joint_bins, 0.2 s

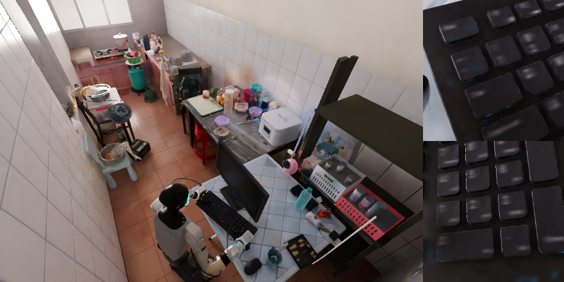R joints 6 -40 -32 -11 56 57 12, 239 -313 64, 74 8 -67, -14 -95 -27, 83. L joints -30 26 -11 -21 -45 69 8, 318 37 68, 61 -49 -62, -51 -84 16, 83. Camera -290 -469 1364, 58 44 -68, 61 -79 0

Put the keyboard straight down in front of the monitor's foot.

130 148 124 101 141 141 94 255 118 146 123 150 133 112 97 255
